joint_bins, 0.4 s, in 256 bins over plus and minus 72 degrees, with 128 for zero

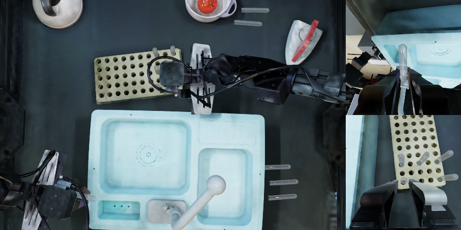R joints -19 12 25 27 22 -41, 106 -9 67, -1 53 -85, 100 2 0, 19. L joints -28 -30 52 9 26 -27, -140 180 174, -26 -61 -75, 96 -21 -16, 9. Camera 3 1 875, 4 0 -100, 1 -100 0

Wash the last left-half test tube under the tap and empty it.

127 121 127 122 135 134 81 152 133 136 122 74 160 0
